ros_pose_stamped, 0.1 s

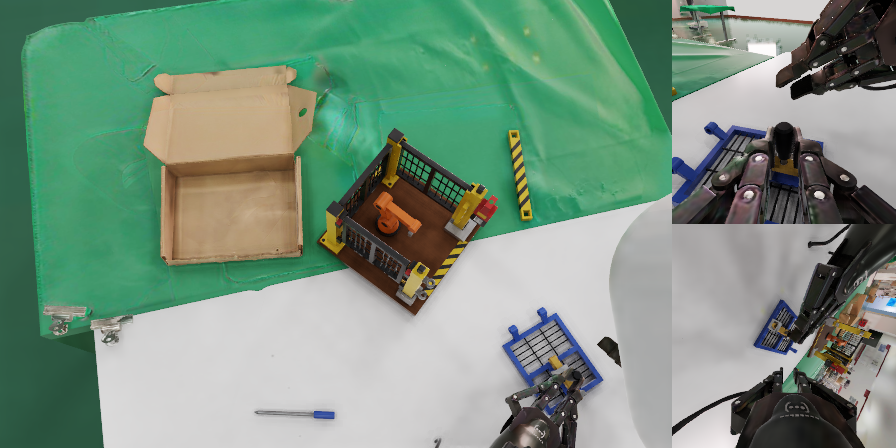R 194 -260 81, 77 28 -57, 29 64 71, 22. L 156 -189 59, 57 -78 -26, -80 -59 0, 15. Camera 148 184 988, 33 -5 -94, -15 -99 0
right_pose: {position: {x: 0.1941, y: -0.2600, z: 0.0814}, orientation: {x: 0.300, y: 0.834, z: 0.297, w: 0.354}}
right_gripper: {position: 0.0215}
left_pose: {position: {x: 0.1565, y: -0.1893, z: 0.0592}, orientation: {x: 0.710, y: -0.357, z: 0.542, w: 0.275}}
left_gripper: {position: 0.0146}

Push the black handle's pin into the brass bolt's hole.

right_pose: {position: {x: 0.1942, y: -0.2600, z: 0.0815}, orientation: {x: 0.301, y: 0.834, z: 0.297, w: 0.354}}
right_gripper: {position: 0.0214}
left_pose: {position: {x: 0.1573, y: -0.1893, z: 0.0569}, orientation: {x: 0.710, y: -0.356, z: 0.542, w: 0.275}}
left_gripper: {position: 0.0000}
